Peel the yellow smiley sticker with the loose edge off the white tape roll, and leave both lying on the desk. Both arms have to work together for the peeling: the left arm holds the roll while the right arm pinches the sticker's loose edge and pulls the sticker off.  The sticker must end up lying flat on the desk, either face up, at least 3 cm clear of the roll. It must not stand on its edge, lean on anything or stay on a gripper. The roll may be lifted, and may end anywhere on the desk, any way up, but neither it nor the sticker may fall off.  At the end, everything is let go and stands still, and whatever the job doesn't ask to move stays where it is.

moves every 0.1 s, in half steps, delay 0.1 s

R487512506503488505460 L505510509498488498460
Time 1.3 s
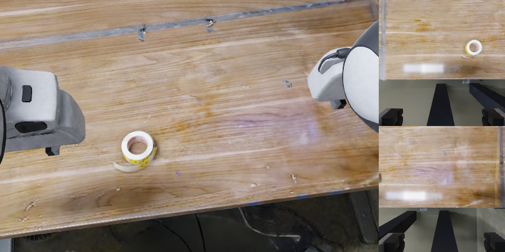C563 R563637334498600501599502515079e581554219 L442639314500600500599500513078e457554200

R476522510506476511460 L507518517497476495460
R454542518509464516476 L515536531495462493475
R440562520511458520500 L518550546493454491500
R449556515507468517510 L515548543493464493510
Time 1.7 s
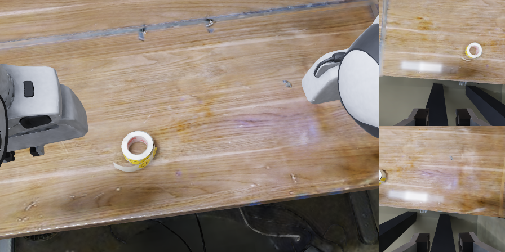C563 R558639337492600506596506528038e583553221 L444642316503600501596497527038e456553203

R446562517507466517500 L514554549491462492500
R442564520507462517500 L515556553491458492500
R453552516507470516500 L511546544493466495500
R448558517507468516500 L512550547493464495500
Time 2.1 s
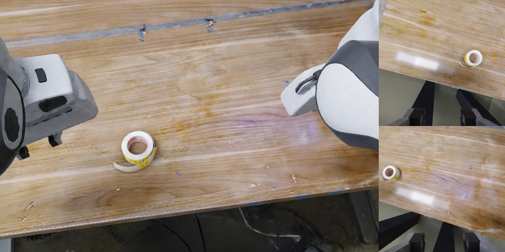C563 R550647339484598508589511544038e585551229 L446648322507600499590494543035e456549213

R444562521509464518500 L515554551493458493500
R454552516507470516500 L512546545495466495500
R450560518507466516500 L514552547493462493500
R446564519507462516500 L516556549491458492500
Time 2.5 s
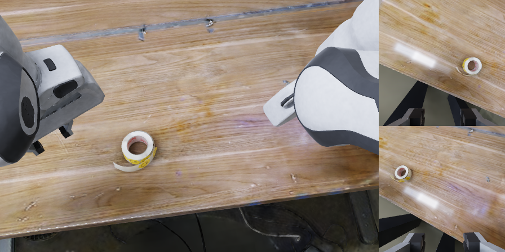C563 R542654342475596509580515558038e586549239 L449654327511599498581492558035e455548223

R454554516506470513500 L513548543493466495500
R450560520508468514500 L514554545493464495500
R445562525510464514500 L516558549493458493500
R455550525508470512500 L513550541495466493500
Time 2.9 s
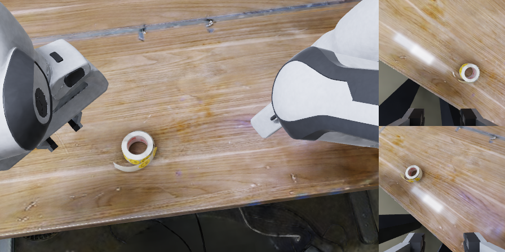C563 R535660343466594508569519570038e585547248 L451659331514599498571492570035e454547231

R450556528510466512500 L515556543493462493500
R444562529512464512500 L516560547493458493500
R455552527510470510500 L515550541495466493500
R450560528511468508500 L517556544493464493500
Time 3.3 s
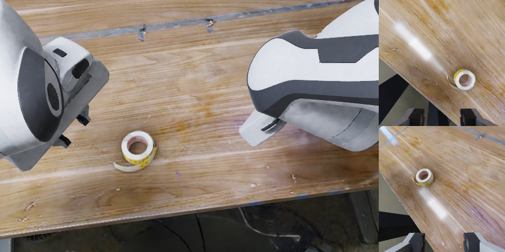C563 R526668345456590505553521582038e578547260 L453667337518598499555491583035e453547242

R446564531512464510500 L518562546493460493500
R455552527510470510500 L515552539493466493500
R449560526508466512500 L519560542493462493500
R443564527510462514500 L523564545493458493500
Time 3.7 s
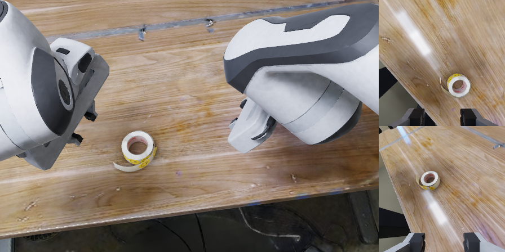C563 R520675348451587503538518591038e568549269 L455673341522598500540491591035e452549251

R451554524508468512500 L520554538495466493500
R447560523510466512500 L524560539495464493500
R437566522510462514500 L525566541493460493500
R446556517508468514500 L522556534495466493500
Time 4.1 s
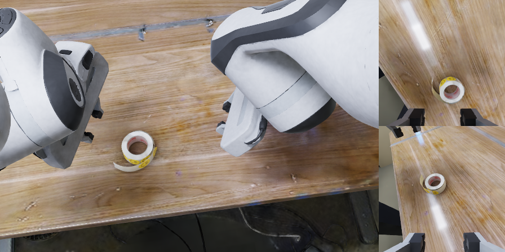C563 R512682350445583499521515597038e558553276 L458679345525597502523492597035e451551259

R442564516508466514500 L524562535493464493500
R438568518509462516500 L526568537493458493500
R451556516507470516500 L521558532495466495500
R449560515507470516500 L523562530495466495500
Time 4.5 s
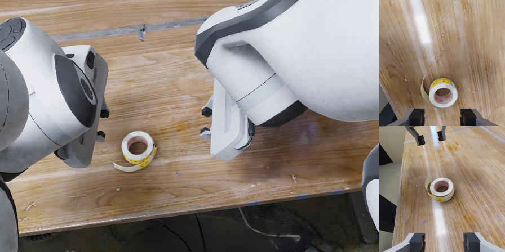C563 R505688350441580493505513599038e550557282 L460686349528596504507494600035e451554266

R451560514507470516500 L521560528495466493500
R452556510507470516500 L521558528495466493500
R464544510506480513500 L517546521497474495500
R468540507506480513500 L515542519496476497500
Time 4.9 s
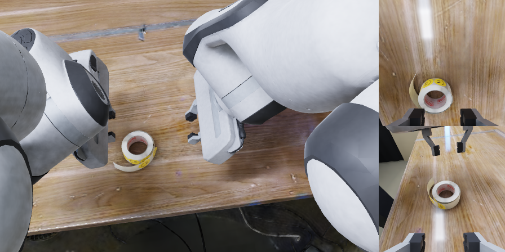C563 R498696351438577486488508599038e543563288 L463693352531595506491496600035e451558273

R473534505506480513500 L513538517496474497500
R473532503506480513500 L514536515497474495500
R477528504506482513500 L514534513497476495500
R479526504504484511500 L512532512498480498500
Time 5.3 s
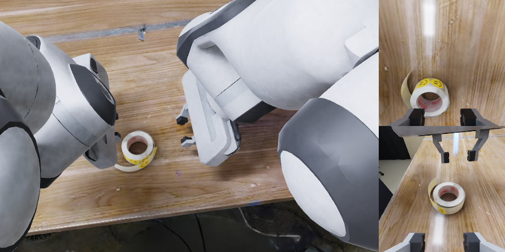C563 R495699351436575483480505598038e541566291 L464696353532595508481498598035e451560277

R483522503503488509500 L508526512498484498500
R483520503503488509500 L508524510498484498500
R484520501502488511500 L508524510498484498500
R484520499502486511500 L508526510498482498500
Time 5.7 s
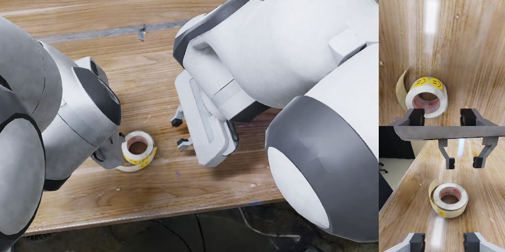C563 R492701351435574480473503596038e539568293 L465698354532594510475499597035e451561279

R488520500502488511500 L507524507498484498500
R492516501501492508500 L505522507498488500500
R494512501501494506500 L503518507498492500500
R496508501 L501514506498494500500
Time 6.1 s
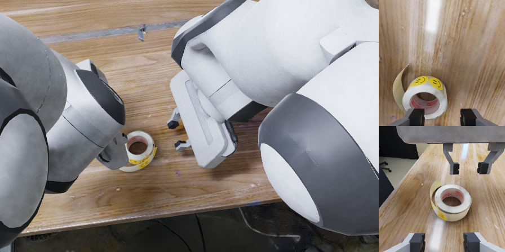C563 R491703351434572478468500595038e538570295 L466700354533594511469500595035e451562280

R496506501 L501512506
R496506501 L501512506
R498506502 L501512504
R500506502 L501510504
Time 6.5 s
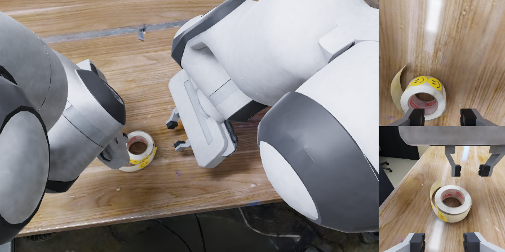C563 R491703351434571477467500594038e538570295 L466701354532594511468500595035e451563281

R500504502 L500506502
hold
hold
hold
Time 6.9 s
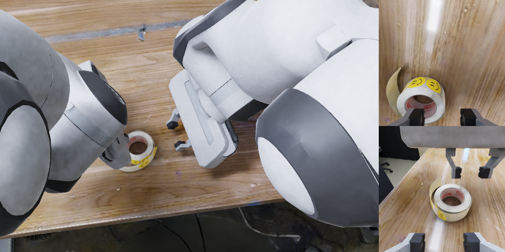C563 R491704351433571477467500594038e538571296 L466702355532594511467500594035e450564282

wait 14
R497510495 L509510495500498500500
R493522493 L517522493
R490532490500496500500 L523536496500496500500
R490540488 L521546498
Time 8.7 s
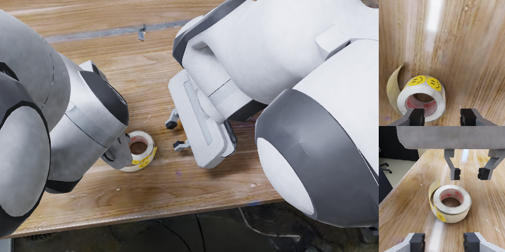C563 R490704351433570477467500594038e537572296 L468702354532594511466500594035e450564283

R490542490 L518550501500496500500
R490534498 L510544504
R489528502 L507540509
R487524504500498498500 L505536515
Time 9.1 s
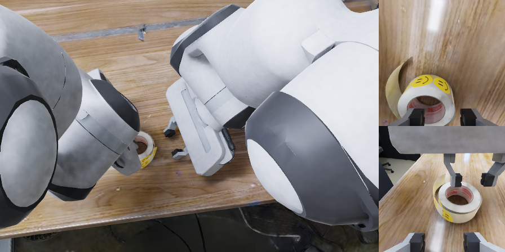C563 R489709348433570475466500594038e536574297 L470707353532594511464501593035e451566286

R487522504 L505536515
R487524502 L505536515
R489520502 L504532513
R489520502 L504532513
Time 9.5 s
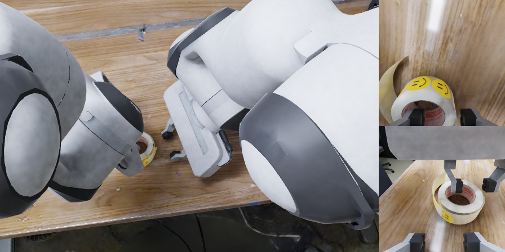C563 R488710348433570475465501594038e535575298 L471709353532594511464501593035e450568288

R487520502 L504532513
R489518504 L504528513
R493516505 L502524511
R495516505 L502520511
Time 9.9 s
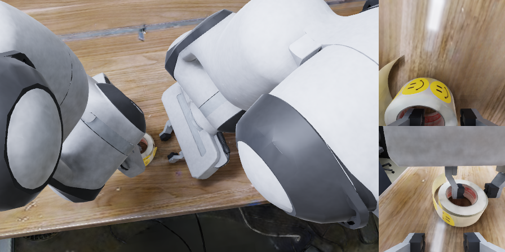C563 R487711348433570474465501594038e534576298 L471711354532594511464501593035e450569289

R497514506 L500518510
R497512506 L500518510
R497512506 L500518510
R497512506 L501516508
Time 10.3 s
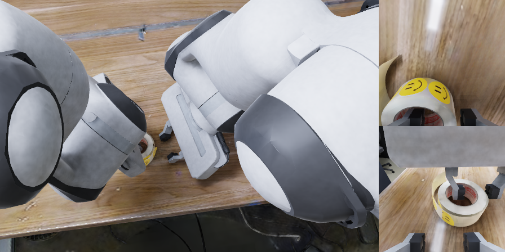C563 R487711348433570474465501594038e534576299 L471711354532594512464500593035e450570290

R497510504 L501512506
R498506502 L501506504
L500502502
hold
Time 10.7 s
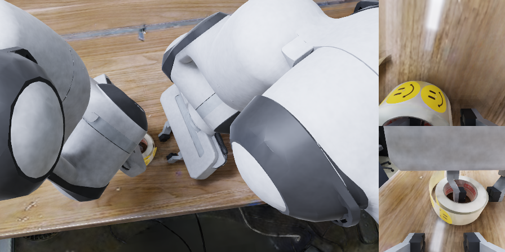C563 R486713348434571475465500594038e533577299 L471713355532594512465500594035e450572292

L500496498
L500496498
L500496498
L498496498
L498496498
L498496498
L498496498
L498496498
L500496498
L500496498
L500496498
L500496498
L501498496
L501498496
L501500496
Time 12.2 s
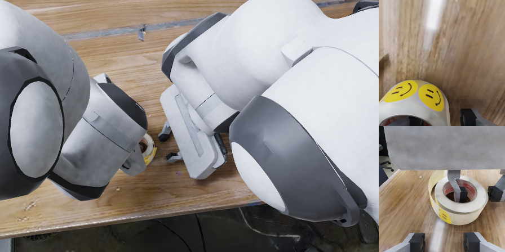C563 R486713349434571475465500594038e533577299 L471713355532594512465500594035e450572292

hold
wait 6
R497500495 L500500500500498500465
R493502495 L500500500500498500465
R487502494 L500500500500500500480
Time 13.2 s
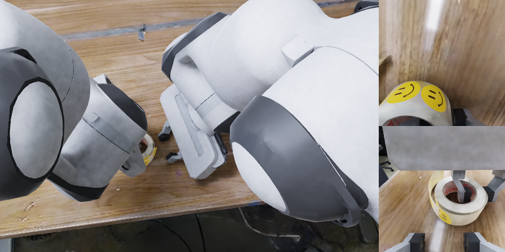C563 R486713348434571475465500594038e533577299 L471713355532594512464500593014e450571291

R481504493 L500500500500500500486
R481504493 L500500500500500500486
R481504495 L500500500500500500486
R483504495
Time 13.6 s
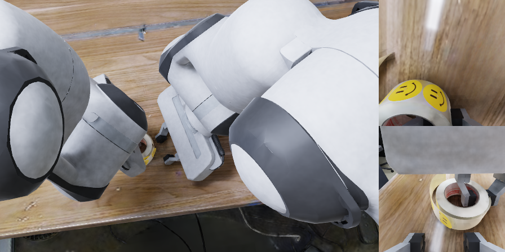C563 R484713347433570475465500594038e533577299 L471713355532594512464500593014e450571291

R484504497
R486502500
R489502502
R491502503
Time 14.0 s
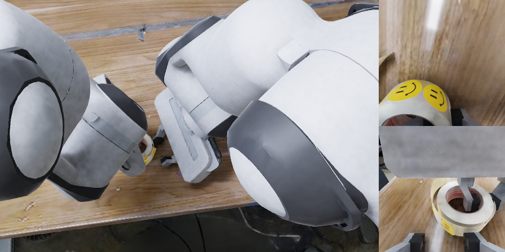C563 R483713346433570475465500594038e532577298 L471713355532594512464500593014e450571291

R491502503
R491504503
R491502503
R493502503
R495504503
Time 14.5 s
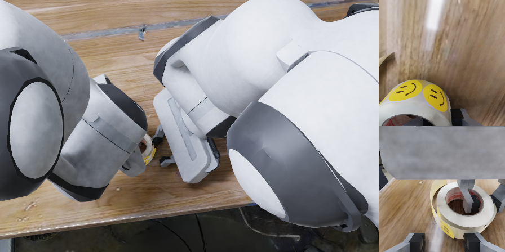C563 R483713346434571475465500594038e532577298 L471713355532594512464500593014e450571291

R497504504
R498504502
R498504502
R498504502
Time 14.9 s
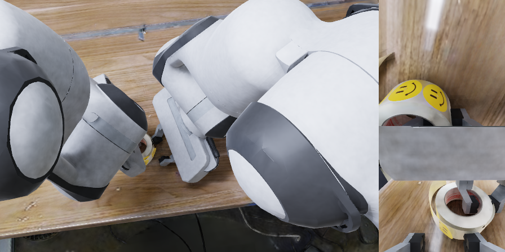C563 R483713347434571475465500594038e532577298 L471713355532594512464500593014e450571291

R498504502
R498504502
R498504502
hold
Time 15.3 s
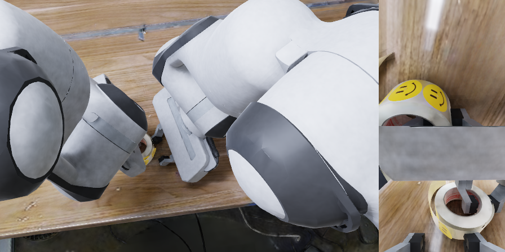C563 R482713347434571475465500594038e532577298 L471713355532594512464500593014e450571291

hold
hold
hold
hold
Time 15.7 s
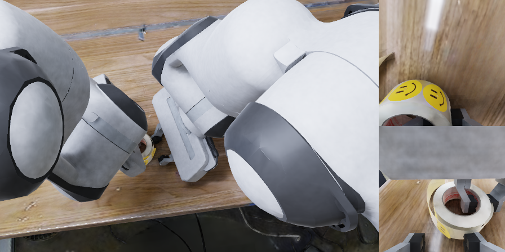C563 R482713347434571475465500594038e532578299 L471713355532594512464500593014e450571291

hold
R501500496500500500462
R501500496500500500462
R501500496500500500479
R503498496
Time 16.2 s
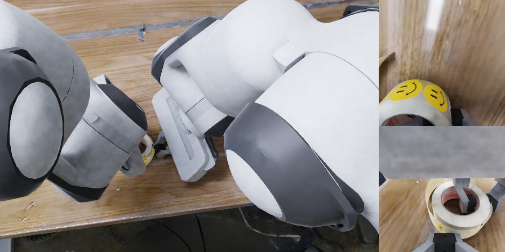C563 R482713347434571475465500594000e532578299 L471713355532594512464500593014e450571291

R503498496
R503498496
R503498496
R503498496
R503498496
R503498496
R503498496
R503498496
R503498496
R503498496
R503498496
R509498497
R514498498
R524498500
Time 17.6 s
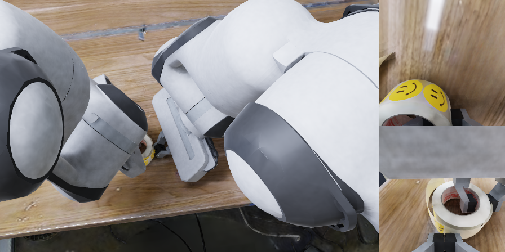C563 R482713347434571475465500594000e532578299 L471713355532594512464500593014e450571291

R532498502
R537496507
R541492511
R544488516 L501502496
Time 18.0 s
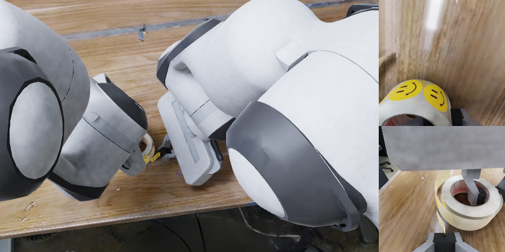C563 R485714346434571475466502594000e533577299 L471713356532594513464500593014e450571291

R548486516504496503500 L501502494
R550480517503496505500 L501504494
R548476516503494505500 L501502494
R551470521501492494500 L499502496
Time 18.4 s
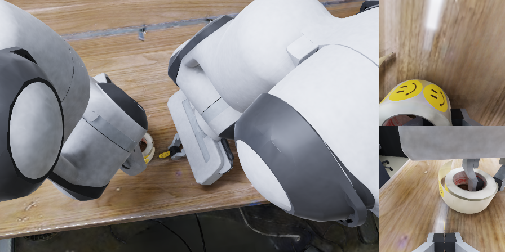C563 R492714346435572476467502594000e535576299 L471713356532594513464500593014e450571291

R557464524498490486500 L499502496
R557462532497488471500 L499502496
R553464536494488462500
R539472533498490467500
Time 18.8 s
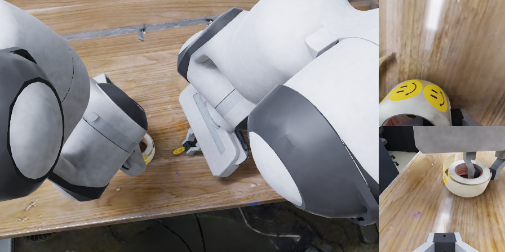C563 R500710349445578471462508592000e537573298 L471713355532594512464500593014e450571291

R526484535498492465500
R520496538500492465500
R517502540500492465500
R514506539501494472500
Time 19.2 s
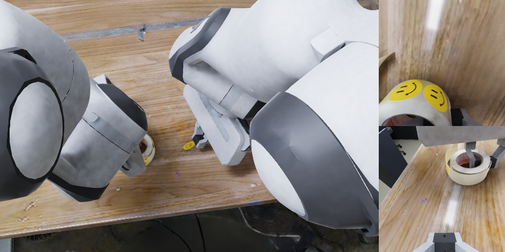C563 R504708350459585467459516590000e536572296 L471713355532594512464500593014e450571291

R512512539499494471500
R512520539500492467500
R510526538498490463500
R506524536499492469500
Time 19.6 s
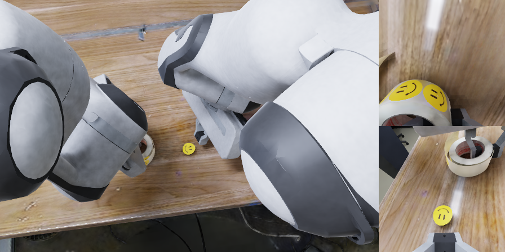C563 R505709352469588465459521589000e534573295 L471713355532594512464500593014e450571291

R503522531499492471500
R505520529497492471500
R507514530498494477500
R505510527498496486500
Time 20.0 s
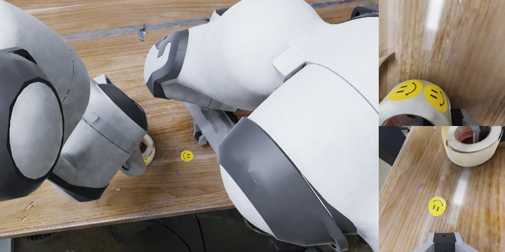C563 R505711353484592463459528587000e530575294 L471713355532594512464500593014e450571291

R505506527498498489500
R508504526497498493500
R508502526499498494500
R508502524
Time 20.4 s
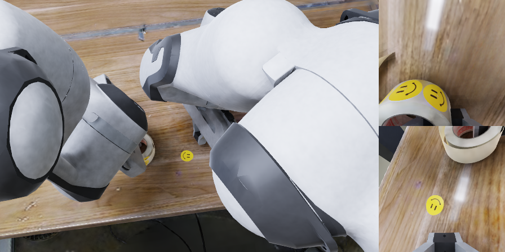C563 R505712354486592463459529587000e529577294 L471713355532594512464500593014e450571291

R505502519
R502504513
R499504506
hold
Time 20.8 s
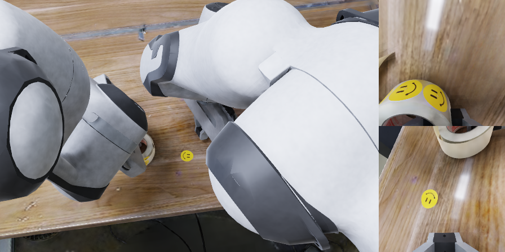C563 R505712356488592463459530586000e528578295 L471713355532594512464500593014e450571291

hold
hold
R500496498
R500496498
R500496498
R500496498
R500496498
R500496498
R500496498
R500496498
R500496498
R500496498
R500496498
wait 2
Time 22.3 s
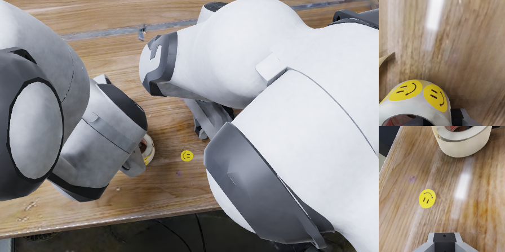C563 R505712357488592463459529586000e528578295 L471713355532594512464500593014e450571291

R503500496
R503500496
hold
hold
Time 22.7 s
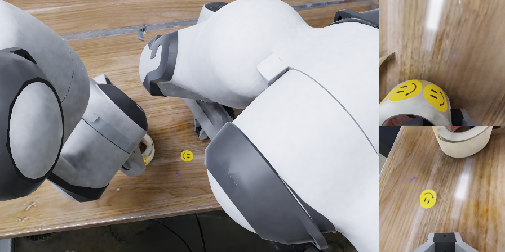C563 R505712356488592463459530586000e528578295 L471713355532594512464500593014e450571291

hold
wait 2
R500500500500500500516 L502498500500500500518
R500500500500500500516 L502496500500500500518
R500498500500500500518 L502492500500500500518
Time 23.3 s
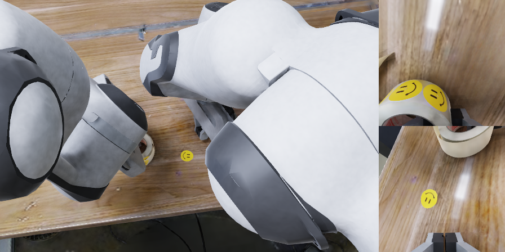C563 R505712356488592463459530586017e528578295 L471713355532594512464500593032e450571291

R500496500 L502488500
R500484500500500500506 L500474500
R500472500500500500506 L500462498
R504448499500502500516 L501436494
